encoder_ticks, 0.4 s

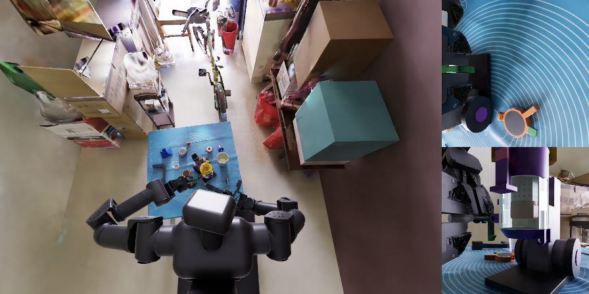R joints -21 -36 90 -81 -119 -9 45, 262 59 106, 44 90 3, 3 2 -100, 10. L joints -10 64 -44 -133 -135 -55 -2, 296 156 113, 29 -40 -87, 84 55 3, 9. Camera 74 -34 1341, 35 0 -94, -2 -100 -1
1807,1643,3076,1125,699,1944,2564,10,1935,2779,1547,537,508,1427,2022,9

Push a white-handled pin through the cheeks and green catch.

1807,1643,3076,1125,699,1944,2564,0,1922,2756,1543,542,508,1404,2019,0
